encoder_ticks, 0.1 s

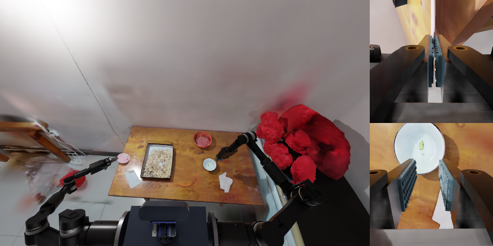R joints 2 34 -81 99 82 10, 495 -339 173, 10 20 -97, 25 -95 -18, 24. L joints 46 19 -53 -13 -58 44, 553 530 47, 66 -63 -40, -21 36 -91, 2. Camera -46 -56 1266, 64 -1 -77, 1 -100 2
2072,2430,1127,3177,2981,2165,24,2570,2265,1442,1898,1386,2548,2

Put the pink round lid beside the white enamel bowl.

2072,2430,1127,3177,2981,2165,26,2556,2233,1397,1910,1402,2536,0
